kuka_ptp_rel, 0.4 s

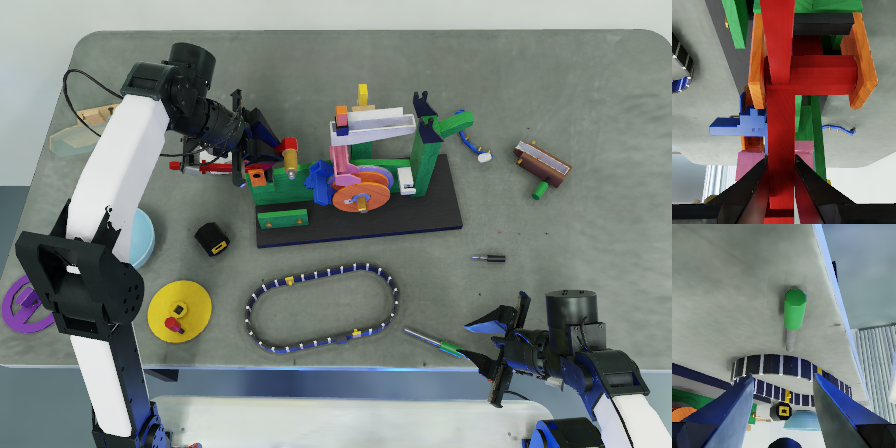R joints 5 44 22 -42 -36 126, 166 -187 71, 29 61 -74, -92 39 -3, 35. L joints -11 119 117 -71 42 -112, 431 113 191, 8 -69 -72, 99 12 -1, 14. Camera -2 7 851, 43 2 -90, 2 -100 -1

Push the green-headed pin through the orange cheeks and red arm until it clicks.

R: PTP_REL {A1 1.55, A2 0.38, A3 -0.26, A4 0.70, A5 1.40, A6 1.28}
R: GRIP(35.2)
L: GRIP(0.0)
